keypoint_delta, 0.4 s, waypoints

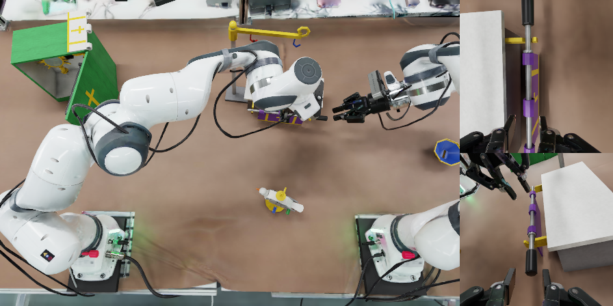R 374 933 465, -83 55 -4, 15 30 94, 35. L 172 907 470, 1 98 21, -14 21 -97, 31. Camera 1051, -2 95 32, 100 2 0

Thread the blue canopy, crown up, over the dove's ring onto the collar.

R533487493498499510498497493 L500500500501499504499501496
